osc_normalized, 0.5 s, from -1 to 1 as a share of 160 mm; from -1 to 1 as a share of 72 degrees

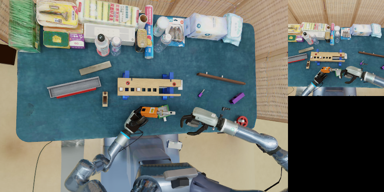R 230 -78 248, -65 73 -21, 76 64 -12, 33, tips -18 96 118, -36 122 141, -40 78 98, -55 78 85, -68 79 71. L 297 83 146, 42 -41 81, 76 -35 -56, 35, tips -6 97 119, 12 125 148, 17 79 86, 33 80 75, 51 81 70. Camera 352 246 948, 4 -20 -98, -1 -98 20

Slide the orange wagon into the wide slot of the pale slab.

[0.176, -0.036, -0.025, 0.014, -0.312, 0.002, 0.24, 0.000, 0.000, 0.000, 0.000, 0.000, 0.000, 0.000, 0.000, 0.000, 0.000, 0.000, 0.000, 0.000, 0.000, 0.000, 0.000, 0.000, 0.000, 0.000, 0.000, 0.000, 1.00, 0.000, 0.000, 0.000, 0.000, 0.000, 0.000, 0.000, 0.000, 0.000, 0.000, 0.000, 0.000, 0.000, 0.000, 0.000]
